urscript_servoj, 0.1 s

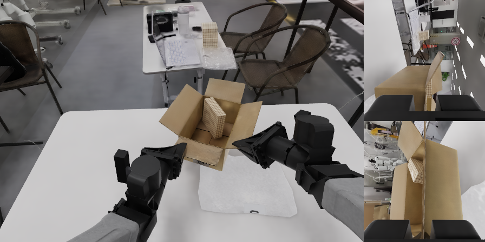R joints 5 116 89 1 -26 64, 551 -90 185, 77 51 -39, -18 -42 -89, 2. L joints -19 115 67 39 -10 -88, 549 51 175, 98 -15 -15, 14 -8 99, 4. Camera 157 23 655, 72 6 -70, 5 -100 -3
servoj([0.0943, 2.0317, 1.5570, 0.0204, -0.4474, 1.1130]) # right
rq_move(248) # right
servoj([-0.3236, 1.9985, 1.1614, 0.6780, -0.1738, -1.5354]) # left
rq_move(242) # left

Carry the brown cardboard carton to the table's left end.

servoj([0.1512, 2.0426, 1.5234, 0.0579, -0.4298, 1.1549]) # right
rq_move(255) # right
servoj([-0.2690, 1.9498, 1.0522, 0.7123, -0.1435, -1.5318]) # left
rq_move(255) # left
